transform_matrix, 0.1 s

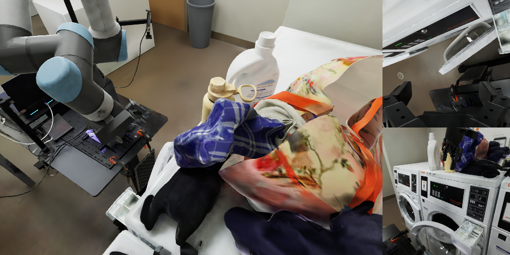R 411 -158 439, 5 39 -92, -36 -85 -38, 85. Camera 788 -429 954, -33 56 -76, 86 51 0
matrix: 0.931 -0.362 0.053 0.411 -0.353 -0.852 0.387 -0.158 -0.095 -0.379 -0.920 0.439; gripper: 0.085

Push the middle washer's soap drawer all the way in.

matrix: 0.957 -0.250 0.149 0.403 -0.291 -0.833 0.471 -0.204 0.006 -0.494 -0.869 0.370
